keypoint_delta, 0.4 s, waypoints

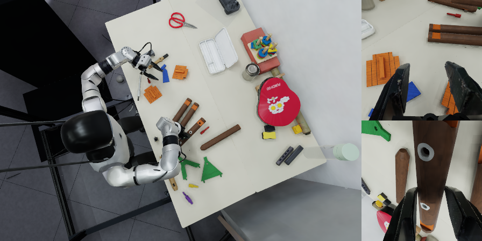R 28 950 109, 54 83 -16, -60 51 61, 30. L -108 918 401, 82 37 -43, -46 0 -89, 42. Camera 1040, 0 98 19, 100 0 0

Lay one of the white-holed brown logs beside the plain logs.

R424516606497510533505496509 L500500500498500496502500504
